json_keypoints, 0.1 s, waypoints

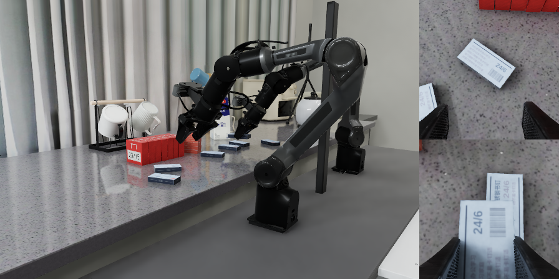R 314 -53 62, 57 11 -81, 18 -98 0, 35. L 248 306 111, 63 -1 -78, -3 -100 0, 59. Camera -344 999 261, 59 -79 -17, -80 -60 1
{"right": {"points": [245.1, -66.3, 159.6, 308.5, -26.1, 62.0, 318.6, -79.9, 61.7]}, "left": {"points": [171.9, 308.2, 203.7, 246.6, 266.7, 110.6, 248.7, 346.1, 110.7]}}

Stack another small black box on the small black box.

{"right": {"points": [237.7, 23.4, 158.9, 298.3, 66.1, 61.9, 312.5, 23.7, 62.4]}, "left": {"points": [169.1, 318.3, 204.6, 255.3, 277.6, 121.6, 256.5, 357.3, 122.1]}}
